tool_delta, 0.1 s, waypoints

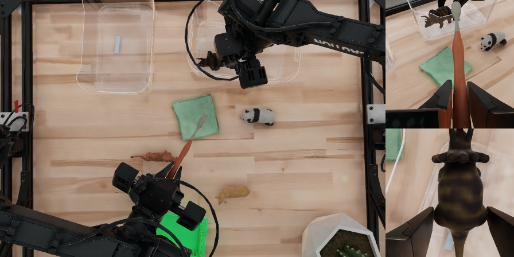R 84 811 205, -34 94 -8, -23 0 97, 48. L -47 698 -60, 39 63 68, 87 -1 -50, 13. Camera 870, -1 100 4, 100 1 0

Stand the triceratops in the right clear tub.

R493499519500500500456 L500500500500500500487
